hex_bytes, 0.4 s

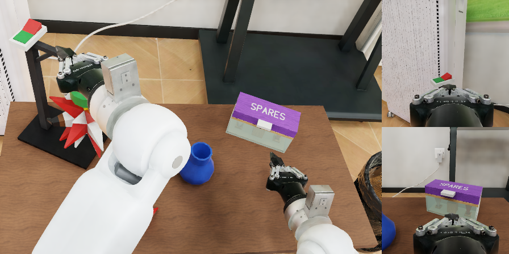R 324 776 538, -10 34 93, 99 -1 11, 0. L -151 516 540, -58 24 78, 80 0 60, 0. Camera 1130, 13 79 60, 99 -16 0

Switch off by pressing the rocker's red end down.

7FD7FC7FF8038017FAFFF89E812A00800800800FFF
